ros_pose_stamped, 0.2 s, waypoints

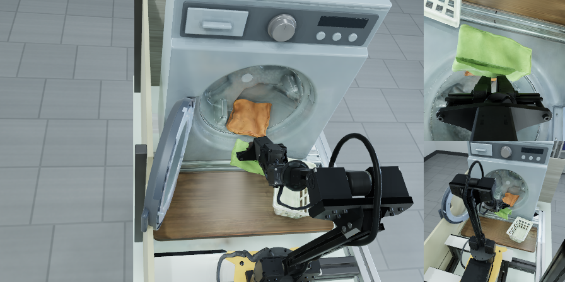R 278 -9 169, 82 -3 -58, -9 98 -19, 11. Camera -200 249 813, 59 -20 -78, -12 -98 16
pose: {position: {x: 0.2785, y: -0.0086, z: 0.1691}, orientation: {x: -0.086, y: 0.883, z: -0.063, w: 0.457}}
gripper: {position: 0.0109}

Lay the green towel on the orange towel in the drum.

pose: {position: {x: 0.2787, y: -0.0086, z: 0.1693}, orientation: {x: -0.086, y: 0.883, z: -0.063, w: 0.457}}
gripper: {position: 0.0000}
